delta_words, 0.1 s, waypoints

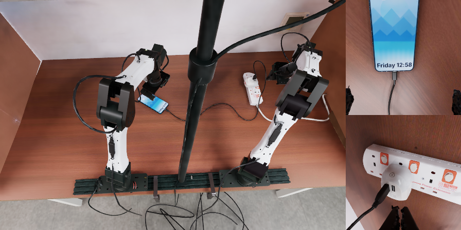R 462 760 643, -27 89 38, 4 40 -92, 0. L -83 754 567, 4 99 14, 55 -14 82, 87. Camera 881, -1 87 50, 100 1 0

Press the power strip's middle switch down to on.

R down 2 tipaway 0 L right 0 tipnear 1 open 1
